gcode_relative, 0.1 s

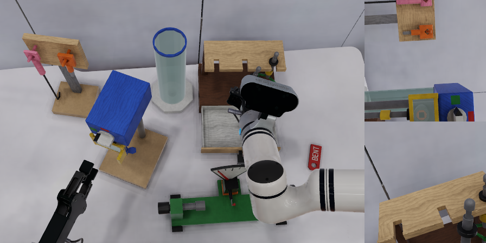R 518 -144 156, 80 -12 -58, -26 -95 -17, 16. L 333 178 256, 89 -46 0, 0 0 100, 29. Camera 133 33 914, 39 -4 -92, -9 -100 0

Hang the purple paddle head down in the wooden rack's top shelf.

T1 G91 G1 X3.1 Y0.4 Z-1.0 A-1.6 B-1.0 C0.8 S0.3
T2 G91 G1 X0.0 Y0.0 Z0.0 A0.0 B0.0 C0.0 S29.6
